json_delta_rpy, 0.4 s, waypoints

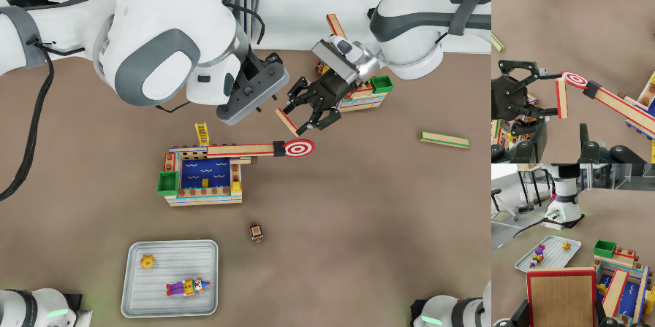R 438 -109 292, -48 73 -49, 85 52 -6, 63. L 410 -36 409, 21 -40 -89, -43 78 -45, 36. Camera 11 -1 904, 45 0 -89, 2 -100 1

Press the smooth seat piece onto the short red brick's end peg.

{"right": {"position": {"x": 10.4, "y": 14.0, "z": 12.5}, "rotation": {"roll": 4.2, "pitch": -0.7, "yaw": -1.9}, "grip": 0.27}, "left": {"position": {"x": 10.5, "y": -8.1, "z": -1.1}, "rotation": {"roll": -0.1, "pitch": -0.6, "yaw": 1.5}}}
